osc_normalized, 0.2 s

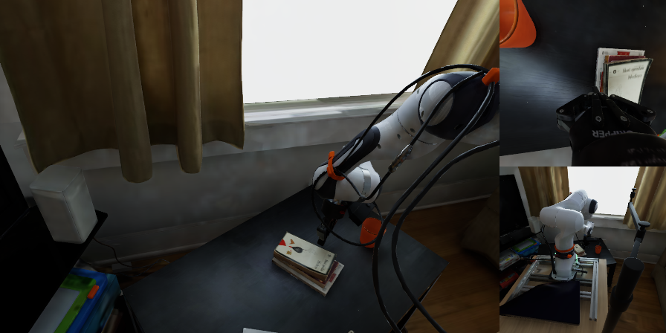R 573 -65 39, -14 20 -97, -51 82 24, 0. Camera 26 452 863, 73 -32 -60, -36 -93 6

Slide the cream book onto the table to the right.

[-0.025, 0.039, -0.032, -0.003, 0.000, -0.002, 0.99]
